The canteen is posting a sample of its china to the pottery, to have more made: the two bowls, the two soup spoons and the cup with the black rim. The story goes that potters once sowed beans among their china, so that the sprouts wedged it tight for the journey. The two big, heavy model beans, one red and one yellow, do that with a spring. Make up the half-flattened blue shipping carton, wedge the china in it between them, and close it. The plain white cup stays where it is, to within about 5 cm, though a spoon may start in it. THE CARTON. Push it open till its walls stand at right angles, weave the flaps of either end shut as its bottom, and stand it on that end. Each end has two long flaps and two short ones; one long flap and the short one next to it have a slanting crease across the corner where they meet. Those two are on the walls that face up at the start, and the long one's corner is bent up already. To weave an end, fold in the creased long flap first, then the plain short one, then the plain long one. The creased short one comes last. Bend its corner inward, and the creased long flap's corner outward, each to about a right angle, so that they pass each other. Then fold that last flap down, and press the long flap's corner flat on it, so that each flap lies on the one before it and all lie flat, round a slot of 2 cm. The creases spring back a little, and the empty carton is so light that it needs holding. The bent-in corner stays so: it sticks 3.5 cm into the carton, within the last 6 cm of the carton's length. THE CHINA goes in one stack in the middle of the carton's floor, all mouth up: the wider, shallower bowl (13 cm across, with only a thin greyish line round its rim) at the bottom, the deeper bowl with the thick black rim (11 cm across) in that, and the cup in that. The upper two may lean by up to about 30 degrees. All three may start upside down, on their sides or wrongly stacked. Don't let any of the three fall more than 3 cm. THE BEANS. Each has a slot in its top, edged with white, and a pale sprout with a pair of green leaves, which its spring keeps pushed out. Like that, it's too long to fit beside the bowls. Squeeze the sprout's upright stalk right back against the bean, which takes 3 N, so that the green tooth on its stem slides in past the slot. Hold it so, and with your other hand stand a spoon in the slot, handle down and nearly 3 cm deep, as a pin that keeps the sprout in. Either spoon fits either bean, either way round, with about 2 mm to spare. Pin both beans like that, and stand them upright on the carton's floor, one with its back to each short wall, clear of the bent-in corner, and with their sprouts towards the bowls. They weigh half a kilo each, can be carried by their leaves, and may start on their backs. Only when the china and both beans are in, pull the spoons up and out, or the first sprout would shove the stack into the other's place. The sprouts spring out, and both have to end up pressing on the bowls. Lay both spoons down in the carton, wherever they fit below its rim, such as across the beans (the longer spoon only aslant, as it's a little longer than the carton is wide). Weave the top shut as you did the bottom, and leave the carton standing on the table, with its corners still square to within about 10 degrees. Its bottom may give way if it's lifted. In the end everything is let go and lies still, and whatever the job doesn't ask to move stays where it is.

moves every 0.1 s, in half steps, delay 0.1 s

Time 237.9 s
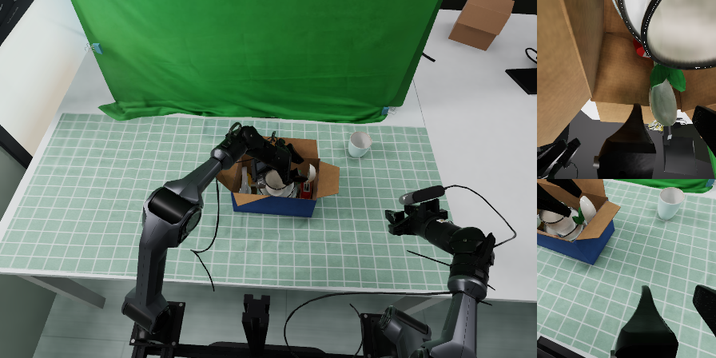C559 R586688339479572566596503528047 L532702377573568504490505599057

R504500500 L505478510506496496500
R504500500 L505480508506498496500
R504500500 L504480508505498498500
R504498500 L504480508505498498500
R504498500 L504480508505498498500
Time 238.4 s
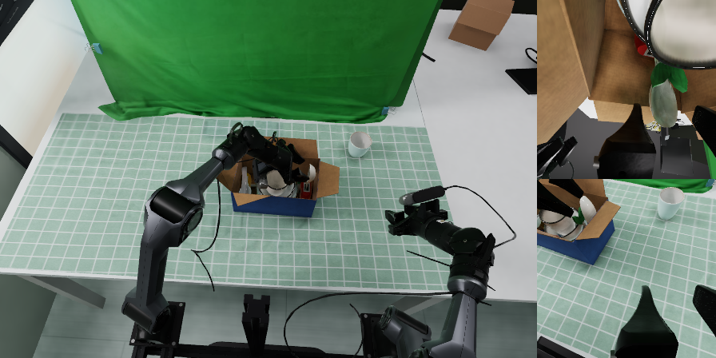C559 R586688339479571567596503528047 L532702378573568505488506599057

R504498500 L504482508505498498500
R504498500 L504484508505498498500
R504498500 L502484507505498498500
R504498500 L502484507505498498500
L504484508505498498500
L504484508505498498500
L502484507505498498500
L502484507505498498500
L504484508505498498500
L504484508505498498500
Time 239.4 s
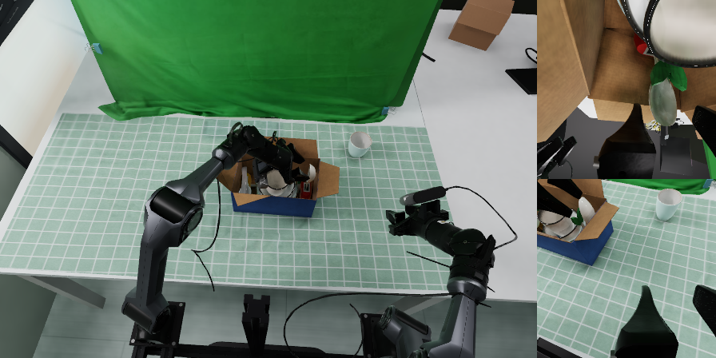C559 R586687338480571567596502527047 L532702378573568505488506599057

L502484507505498498500
L502484507505498498500
L514488509505502498500
L524492511506504496500
L529500509505504498500
L530508505
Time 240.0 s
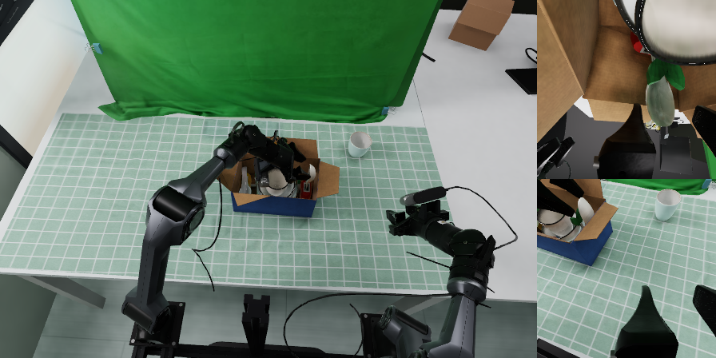C559 R586687338480571568596502527047 L534703379574567505489505599057

L528512504
L526512505
L518502509506500496500
L514490509506500496500
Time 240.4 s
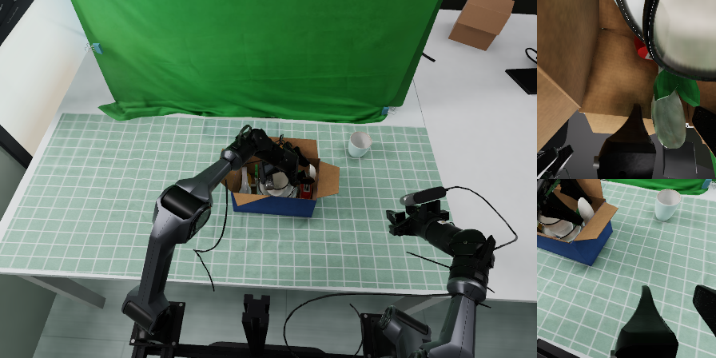C559 R586687338480571568596502527047 L538708379573568502490507599057

L509482510508500496500
L507480509508498496500
L506482507508498496500
L506482507508498496500
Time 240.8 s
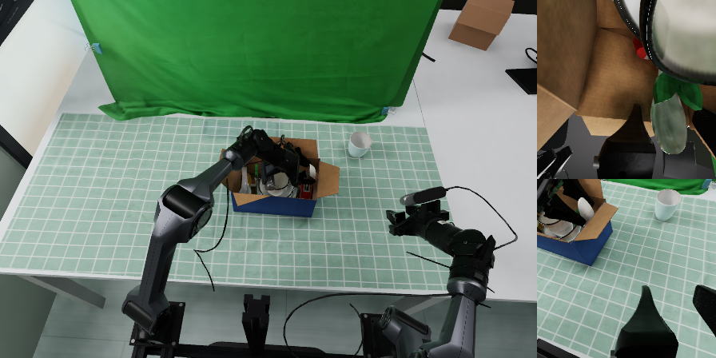C559 R586687338480571568596502527047 L538708379574568503490507599057

L506482507505500498500
L505484504
L505484504
L503484503505500498500
